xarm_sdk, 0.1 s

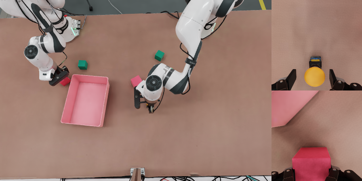R 392 -491 32, 0 1 -100, 66 -75 -1, 57. L 592 97 62, 0 0 -100, -100 -2 0, 70. Camera 849 24 1054, -33 -1 -94, 2 100 -2
right.set_servo_cartesian([391.8, -490.8, 32.4, -179.6, -0.1, 41.5])
right.set_gripper_position(543)
left.set_servo_cartesian([592.3, 96.9, 61.8, -179.7, 0.3, -89.1])
left.set_gripper_position(671)

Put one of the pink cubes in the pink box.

right.set_servo_cartesian([390.6, -490.0, 32.1, -179.5, -0.1, 41.9])
right.set_gripper_position(161)
left.set_servo_cartesian([588.4, 97.0, 64.4, -180.2, 0.1, -89.1])
left.set_gripper_position(672)
